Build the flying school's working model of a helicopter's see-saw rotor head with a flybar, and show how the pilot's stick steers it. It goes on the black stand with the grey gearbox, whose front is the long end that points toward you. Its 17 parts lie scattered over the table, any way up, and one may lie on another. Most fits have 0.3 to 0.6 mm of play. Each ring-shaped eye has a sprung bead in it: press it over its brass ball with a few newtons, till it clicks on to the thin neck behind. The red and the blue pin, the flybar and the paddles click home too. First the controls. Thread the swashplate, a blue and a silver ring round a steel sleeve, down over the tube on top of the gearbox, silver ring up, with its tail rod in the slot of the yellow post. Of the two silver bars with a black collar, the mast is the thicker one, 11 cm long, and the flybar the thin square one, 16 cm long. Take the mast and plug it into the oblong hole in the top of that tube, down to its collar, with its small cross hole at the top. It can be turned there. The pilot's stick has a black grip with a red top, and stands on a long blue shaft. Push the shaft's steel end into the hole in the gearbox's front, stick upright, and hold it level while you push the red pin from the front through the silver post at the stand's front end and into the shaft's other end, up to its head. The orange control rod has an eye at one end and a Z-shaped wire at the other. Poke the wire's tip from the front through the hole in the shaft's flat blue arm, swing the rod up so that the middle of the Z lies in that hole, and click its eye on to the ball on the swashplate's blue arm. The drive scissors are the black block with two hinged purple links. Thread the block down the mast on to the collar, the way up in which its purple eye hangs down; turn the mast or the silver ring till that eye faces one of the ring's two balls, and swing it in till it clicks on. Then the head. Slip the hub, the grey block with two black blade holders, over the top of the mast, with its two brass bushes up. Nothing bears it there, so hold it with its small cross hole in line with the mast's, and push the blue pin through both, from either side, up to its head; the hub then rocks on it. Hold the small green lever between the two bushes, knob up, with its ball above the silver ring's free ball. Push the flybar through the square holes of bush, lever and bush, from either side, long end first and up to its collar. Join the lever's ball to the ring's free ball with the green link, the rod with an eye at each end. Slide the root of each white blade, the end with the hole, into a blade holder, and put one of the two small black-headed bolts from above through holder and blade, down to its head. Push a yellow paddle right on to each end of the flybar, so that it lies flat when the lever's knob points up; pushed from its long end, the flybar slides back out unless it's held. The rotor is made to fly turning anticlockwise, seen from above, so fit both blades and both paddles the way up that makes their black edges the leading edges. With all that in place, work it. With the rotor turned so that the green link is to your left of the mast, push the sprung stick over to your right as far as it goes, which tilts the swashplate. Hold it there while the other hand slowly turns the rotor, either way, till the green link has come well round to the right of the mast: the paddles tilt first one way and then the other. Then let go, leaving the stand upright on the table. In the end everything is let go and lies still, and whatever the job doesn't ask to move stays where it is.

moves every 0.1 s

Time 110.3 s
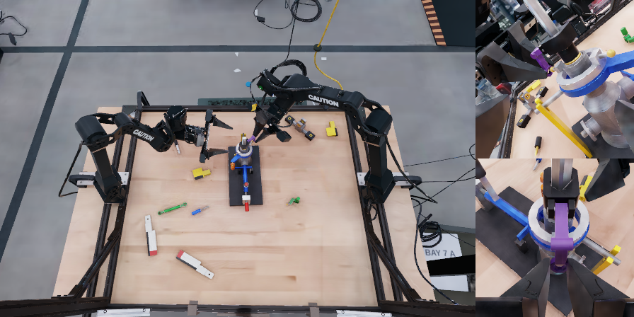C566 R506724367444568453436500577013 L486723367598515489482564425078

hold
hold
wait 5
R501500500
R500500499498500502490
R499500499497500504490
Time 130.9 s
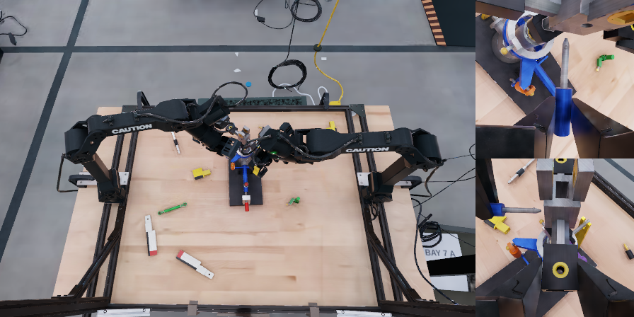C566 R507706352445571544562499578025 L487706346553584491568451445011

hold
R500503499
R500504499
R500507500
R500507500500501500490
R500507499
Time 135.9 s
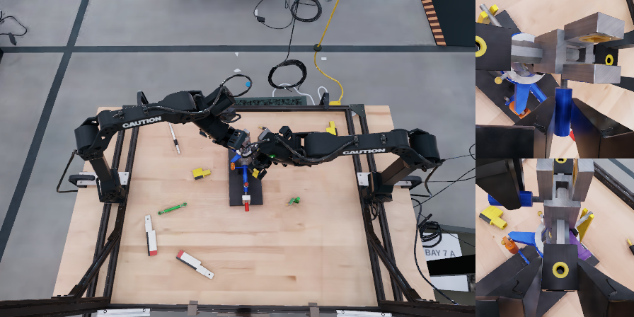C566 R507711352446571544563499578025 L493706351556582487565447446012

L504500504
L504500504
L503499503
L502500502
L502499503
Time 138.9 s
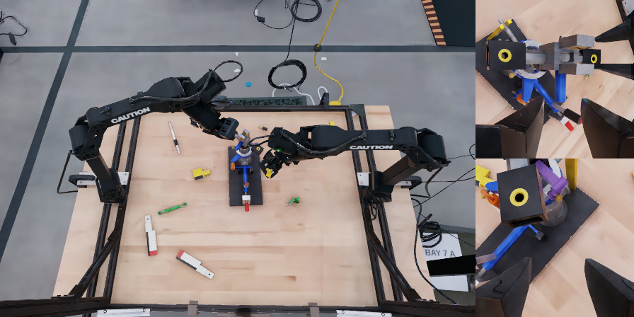C566 R521719347459588523574517566042 L487696354556582488566446447027

R525535493473512492500
R525532492473513492500
R524526490473514493500
R524523489474515493500
R522518487474516493500
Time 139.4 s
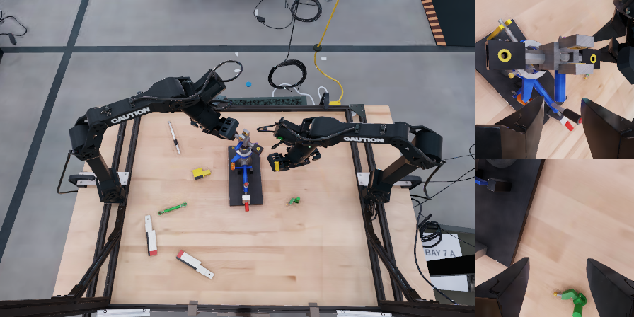C566 R533732342473596489590529534044 L487696354557582487565446447027

R522515487474517492500
R520511486474517492500
R518509486475517493500
R516505486475517494505
R515502487475518493505
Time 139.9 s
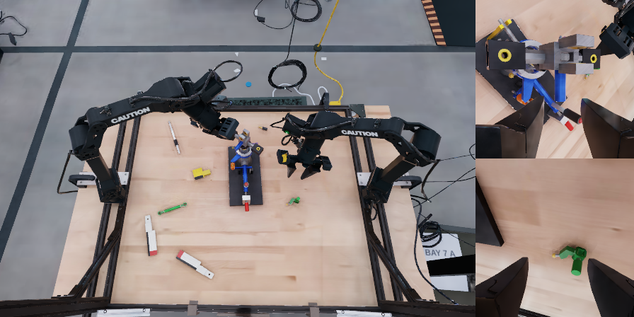C566 R543736335476587456597523493047 L487696354556582487566446447027

R513501487476518493500
R511502488476518493500
R510506490476518494500
R508508491475518494500
R507508492477517494500
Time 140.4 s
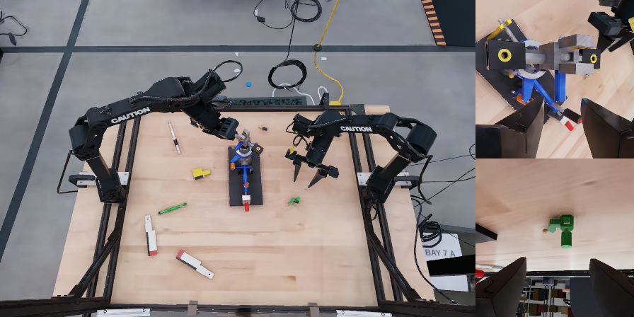C566 R547738330468569435591504459048 L487696354556582487566446447027

R505506493478516495500
R504505496485512496500
R503503497490508497500
R501501499495504499500
hold
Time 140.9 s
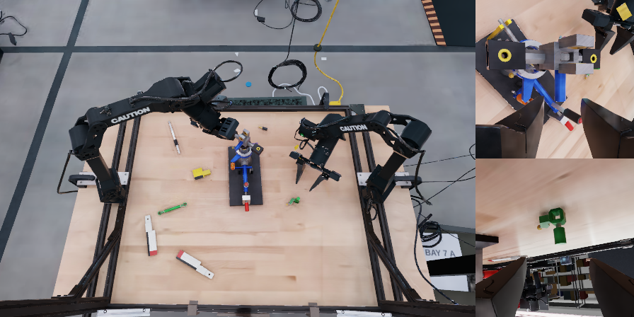C566 R549739328459554427582487444048 L487696354556582487566446447027

hold
hold
hold
R500501498501501501489
R500502497501503503489
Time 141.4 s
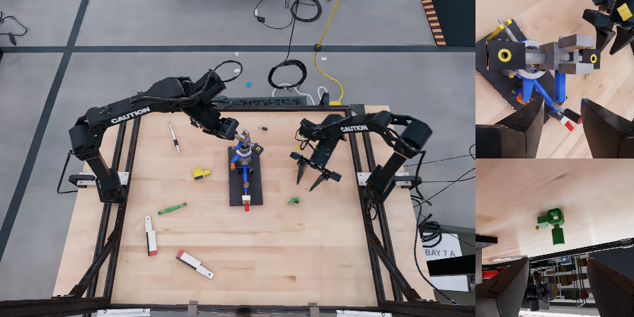C566 R549740327458554427581487443042 L487696354556582487565446447027

R499504494501507506483
R499506492502510508489
R497508489502510507493
R494510487502509507500
R491509487501506505500
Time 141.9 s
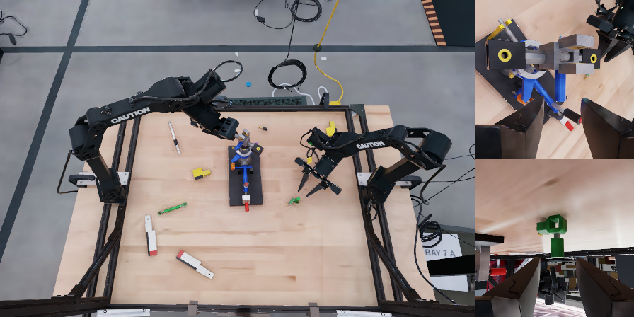C566 R547744322442551437573498431028 L487696354556582487565446447027

R490509488500504502500
R490506491
R493506492
R495504496
R497503497
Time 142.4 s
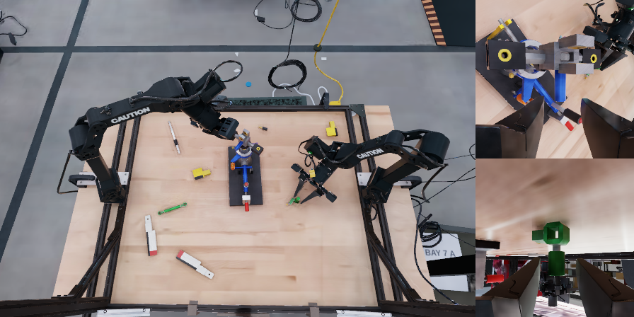C566 R544747318440550438571499430028 L487696354556582487566446447027

R498500499500500501472
R499500500500500500472
R500500500500500500484
R500500501500500500489
R500500500500500500489
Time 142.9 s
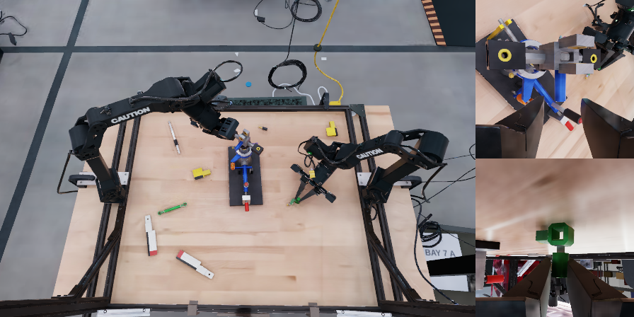C566 R544747318440550438571499430012 L487696354556582487566446447027

R500500500500500500489
R500490500
R500481500
R500476501
R500476500
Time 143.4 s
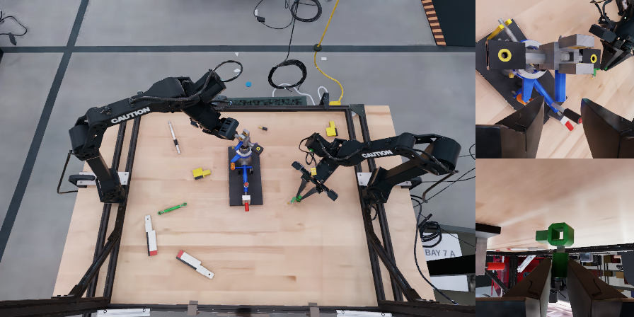C566 R544740318440550438571499430011 L487696354556582487566446447027

R500485500
R500494500
hold
hold
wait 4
L496507503500497503509
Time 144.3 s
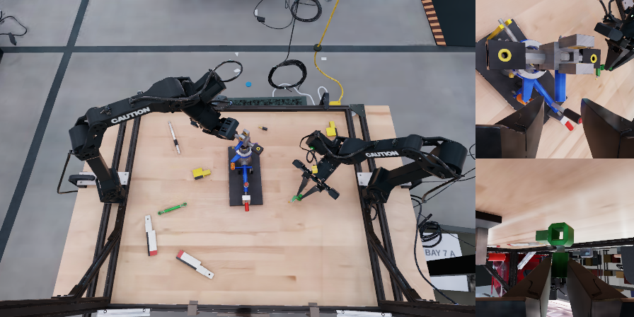C566 R544737318440550438571499430011 L487696354556582487566447447029

L491513506500493505509
L480525512501485510513
L472534517502480514509
L465538519504476516511
L461539519505475516507
